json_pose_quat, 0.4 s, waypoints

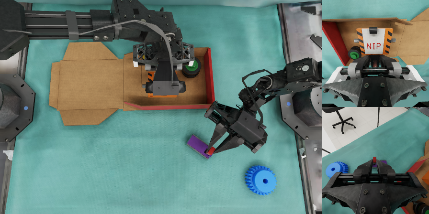R -121 -147 92, -62 49 -62, 61 79 1, 11. L 107 -9 87, 1 1 -100, -2 100 1, 28. Camera -140 10 680, 21 -2 -98, -1 -100 2
{"right": {"position": [-0.121, -0.147, 0.092], "rotation": [0.414, -0.291, -0.851, -0.146], "gripper": 0.011}, "left": {"position": [0.107, -0.009, 0.087], "rotation": [0.004, -0.008, 1.000, 0.004], "gripper": 0.028}}

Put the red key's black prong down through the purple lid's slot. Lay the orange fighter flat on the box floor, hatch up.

{"right": {"position": [-0.120, -0.147, 0.083], "rotation": [0.414, -0.293, -0.850, -0.142], "gripper": 0.000}, "left": {"position": [0.103, -0.012, 0.067], "rotation": [0.003, -0.016, 1.000, -0.001], "gripper": 0.000}}
